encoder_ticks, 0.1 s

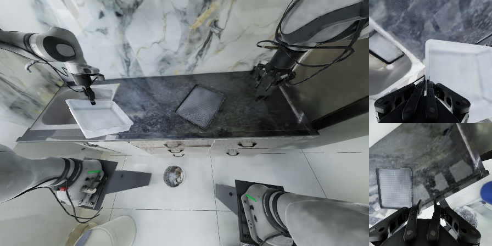R joints 3 -11 3 -133 1 122 28, 475 -418 281, 0 0 -100, -39 -92 0, 40. L joints -17 10 23 -126 4 105 35, 393 542 173, -51 7 -86, -45 -87 20, 5. Camera 61 -130 659, 45 12 -89, 13 -99 -7
2079,1924,2077,534,2055,3434,2362,40,1859,2162,2315,616,2097,3239,2447,5

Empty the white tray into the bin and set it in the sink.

2079,1924,2077,534,2055,3434,2362,40,1959,2209,2380,694,2018,3270,2533,0
